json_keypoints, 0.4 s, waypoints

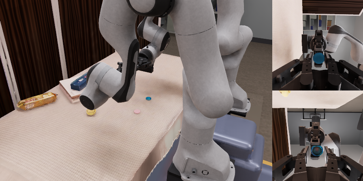R 397 -12 206, -1 100 0, -100 -1 0, 34. L 401 18 206, 1 -100 0, 0 0 100, 27. Camera -123 952 715, 40 -77 -50, -89 -46 1
{"right": {"points": [398.2, -131.5, 205.9, 424.5, -11.3, 205.4, 370.3, -11.7, 205.7]}, "left": {"points": [399.3, 137.8, 206.3, 401.1, 17.8, 229.5, 400.9, 17.9, 182.5]}}

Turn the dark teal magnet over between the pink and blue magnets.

{"right": {"points": [398.3, -131.3, 206.7, 433.6, -11.1, 206.5, 361.2, -11.6, 206.7]}, "left": {"points": [397.9, 137.4, 205.2, 399.6, 17.4, 214.8, 399.5, 17.4, 194.8]}}
